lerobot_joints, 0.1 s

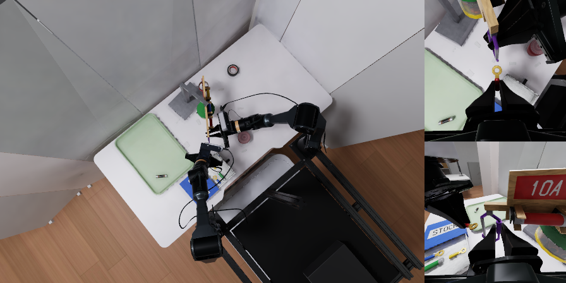R joints 33 110 -45 -36 -48 15, 332 34 156, 45 85 -28, 89 -46 0, 10. L joints -30 87 -49 -18 32 35, 275 98 149, 28 -37 -88, -80 -61 0, 9. Camera 179 144 1284, 10 -9 -99, -65 -76 0
{"right_j1.pos": 32.6, "right_j2.pos": 109.7, "right_j3.pos": -45.3, "right_j4.pos": -35.7, "right_j5.pos": -47.7, "right_j6.pos": 15.1, "right_grip.pos": 10, "left_j1.pos": -30.1, "left_j2.pos": 86.5, "left_j3.pos": -49.2, "left_j4.pos": -17.8, "left_j5.pos": 31.9, "left_j6.pos": 34.7, "left_grip.pos": 9}

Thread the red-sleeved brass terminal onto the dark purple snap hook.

{"right_j1.pos": 32.4, "right_j2.pos": 109.8, "right_j3.pos": -45.9, "right_j4.pos": -35.7, "right_j5.pos": -48.8, "right_j6.pos": 15.6, "right_grip.pos": 0, "left_j1.pos": -30.3, "left_j2.pos": 86.6, "left_j3.pos": -49.3, "left_j4.pos": -17.5, "left_j5.pos": 31.3, "left_j6.pos": 34.5, "left_grip.pos": 0}
